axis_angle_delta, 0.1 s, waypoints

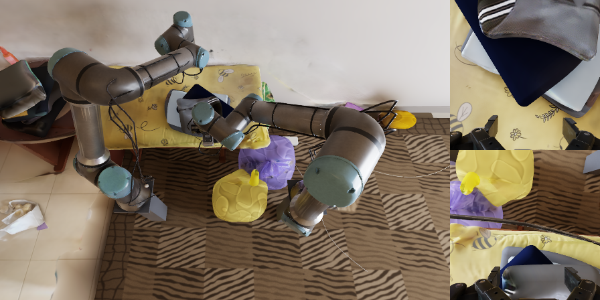R 263 50 211, 31 -1 -95, -6 100 -3, 88. L 615 155 206, 0 0 -100, -31 95 0, 87. Camera -277 -23 1168, 42 0 -91, 1 -100 0

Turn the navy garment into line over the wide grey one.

right position: 0.0 0.0 -1.5; rotation: 0.36 -0.03 -0.93 0.1; gripper: 5.0
left position: 0.0 0.0 -1.5; rotation: 0.02 -0.54 -0.84 0.8
